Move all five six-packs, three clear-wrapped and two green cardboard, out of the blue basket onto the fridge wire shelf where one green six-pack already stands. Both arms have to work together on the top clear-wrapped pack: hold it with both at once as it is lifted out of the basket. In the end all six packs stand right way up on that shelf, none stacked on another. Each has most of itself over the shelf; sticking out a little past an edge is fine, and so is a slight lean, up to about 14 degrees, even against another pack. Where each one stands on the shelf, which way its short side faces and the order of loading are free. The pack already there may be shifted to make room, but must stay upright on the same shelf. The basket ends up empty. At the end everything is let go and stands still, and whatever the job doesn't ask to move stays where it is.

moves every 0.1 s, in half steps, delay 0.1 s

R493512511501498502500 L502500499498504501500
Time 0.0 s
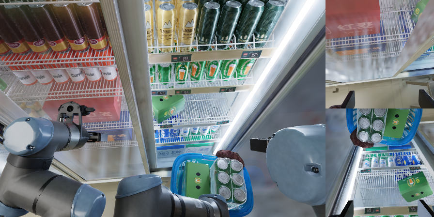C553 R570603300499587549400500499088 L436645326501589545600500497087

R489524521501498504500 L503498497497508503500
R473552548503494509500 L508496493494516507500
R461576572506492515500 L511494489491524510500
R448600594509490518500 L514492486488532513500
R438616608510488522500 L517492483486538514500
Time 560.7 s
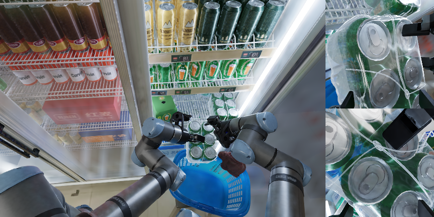C553 R561691357461585536443448563088 L544691345566572519574442465088

R492496520 L509488514507494495500
R492496518 L509490512505494496500
R492496518 L509490512505494496500
R492496518502498499500 L509490512504494494500
R491496516 L508490510504494494500
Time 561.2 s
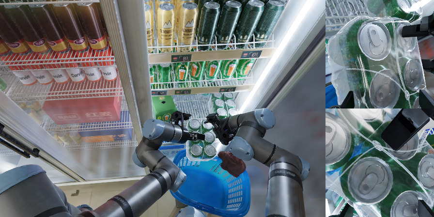C553 R561690360462586535442448563088 L544690347566571524575442467088

R491496516 L508490510504496494500
R492496514 L507490508505496496500
R492496512 L507490508505496496500
R492496512 L509490507505496496500
R492496512 L508490505503498497500
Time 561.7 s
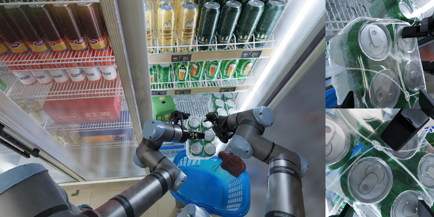C553 R561690362463586536441449563088 L544690349566570527575442469088

R491496510500500500500 L508490505503498497500
R491496510 L508490505
R491496510 L508490505503498497500
R493496509502498499500 L508488505
R493496509 L508488505502498495500
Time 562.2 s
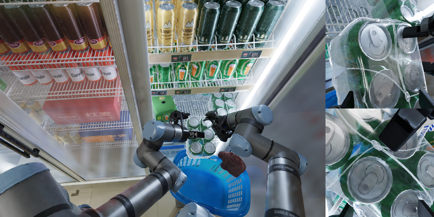C553 R560690364463586536441449563088 L544690351565570529576442470088

R493496509 L508488505502498495500
R493496509 L508486505504498494500
R493496509 L508488505504496494500
R490496508 L508488505505496496500
R492496507 L508490504
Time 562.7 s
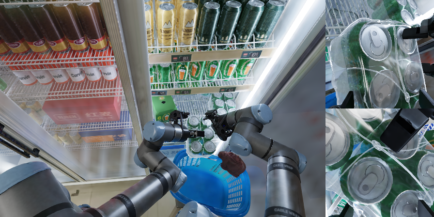C553 R560690365464586536440449562088 L545690352566569532575441471088

R491496505 L509490501
R493496503 L508490499
R492496501 L507490497
R492498501 L507490495
R492498501 L507490495
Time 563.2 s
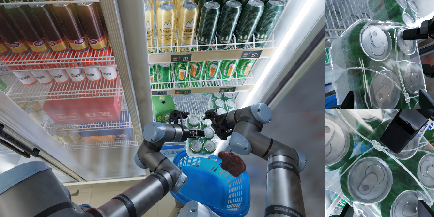C553 R560690366464586536440449562088 L545690353565568533576441472088

R492498501 L507490495
R492498501 L507490495
R491496505502498499500 L509490501500500496500
R492496512 L508490505502498495500
R492496518504498499500 L509488512502494495500
R489494523 L507488519504492492500
R489494523506498498500 L506486521504490492500
R491494521 L506486517504492494500
R490496519 L506486517504492494500
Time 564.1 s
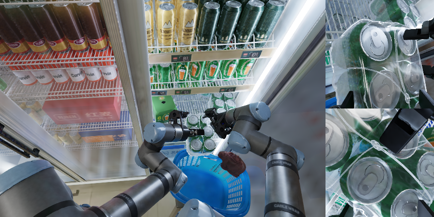C553 R560689368465586537439449561088 L544690355565567536576440474088

R489496517504498499500 L506486517504492494500
R500500500500500500500 L500500500500500500500
R500500500 L500500500500500500500
R510504498 L492504496
R519508499 L483508496
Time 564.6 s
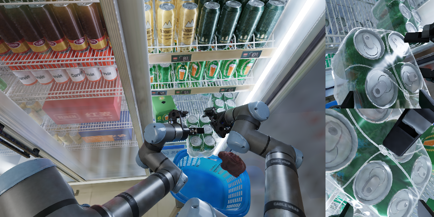C553 R560689369466586538439449560088 L544690356564566538576440476088

R519508489 L482508496
R517508489 L482508498
R511506489 L487504499
R506504493 L491502499
R503502497 L494500500
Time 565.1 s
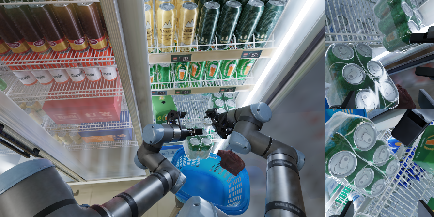C553 R562690368465586538439449560088 L543691356564566538576440476087

L496498500
hold
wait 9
L501502502500498500500
R501502502502500499500 L500502504497496499500
R500502504 L500502506497494497500
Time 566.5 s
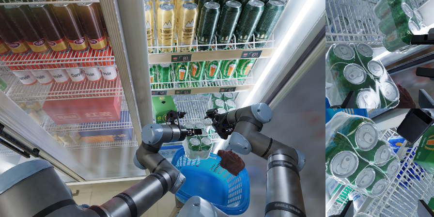C553 R562691368465586538439449560088 L542691356564566538576440476087

R500504504504498499500 L500504506497492497500
R500506504 L499504509497492497500
R500506504504498499500 L499504509497492497500
R500506504 L498504507499494496500
R500506504504498499500 L500502506499494496500
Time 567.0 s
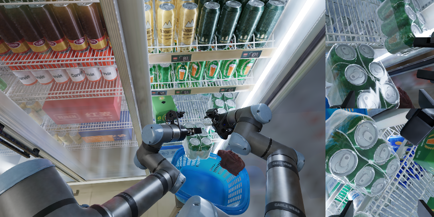C553 R563691369466585539438448559088 L542691357564566540576438480087

R500506504 L498502507499494496500
R500506504504498499500 L498504507497492497500
R500506504506498498500 L498504507497492497500
R500506504 L498506507497492497500
R500506506 L498506507497492497500
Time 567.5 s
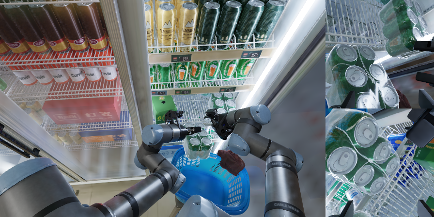C553 R563691369466585540437447558088 L542691358564565541576437483087

R500506506504500499500 L498506507497492497500
R500506506504500499500 L498506507497492497500
R500506504504498499500 L498506507497492497500
R500506504504498499500 L498504507497492497500
R500506504504498499500 L498504507497492497500
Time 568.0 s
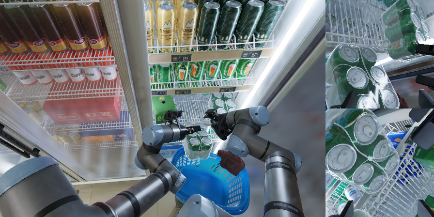C553 R563692370467584542437447556088 L541691359563565543575435487087

R500506504504498499500 L498504507497492497500
R500508504504498499500 L498506507497492497500
R500506504 L498504507497494497500
R500506504504500499500 L498506505497494497500
R500506504 L498506505497494497500
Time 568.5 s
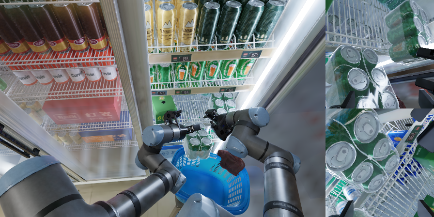C553 R563693371467584544436446555088 L541692360562564544574434491087

R500506504504500499500 L498506507497494497500
R500508504 L498506507499492496500
R500508504504498499500 L498506507499492496500
R500508504 L496506508499492496500
R500508504504498499500 L498506507497492497500
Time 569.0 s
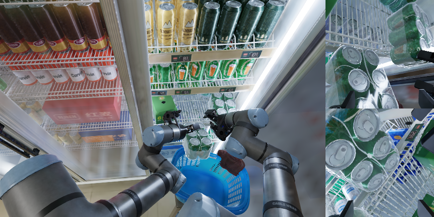C553 R563694372468583545435446554088 L541692361562564546573432495087

R500508504 L498506507497494497500
R500508504504498499500 L498506507497494497500
R500508504 L498506507497494497500
R500508504504498499500 L498504507497492497500
R500508504 L499504509496492495500
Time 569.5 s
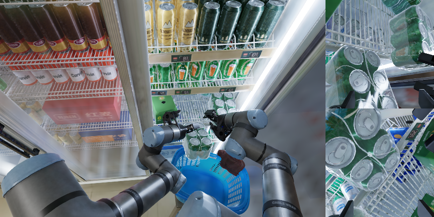C553 R563694373468582546435445552088 L541693362561563547572431498087

R500508504503498497500 L499504509498492494500
R500508506503498497500 L499504509498492494500
R500506504 L498504507499494496500
R500508504 L498506505
R499508503504500499500 L498508505497496499500
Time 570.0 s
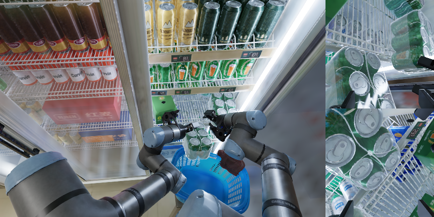C553 R563695373468582548433445550088 L541694363561563548571429502087

R501508502 L498508505497496499500
R501508502 L498508505497494499500
R501508504 L498508505499494496500
R501510504502500499500 L498506507499494496500
R501510504 L500508504
